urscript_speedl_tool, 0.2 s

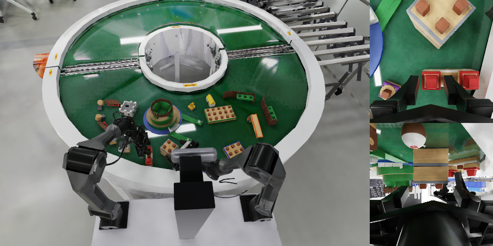R -31 841 430, -73 36 58, -62 0 -79, 85. L -163 874 457, 30 95 3, 9 0 -100, 39. Camera 920, 1 82 57, 100 -1 0

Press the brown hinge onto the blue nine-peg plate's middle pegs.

speedl(in_tool([0.000, 0.000, 0.000, 0.00, 0.00, 0.00]), a=5) # right
rq_move(1) # right
speedl(in_tool([0.003, -0.001, -0.023, 0.00, 0.00, 0.00]), a=5) # left
rq_move(132) # left
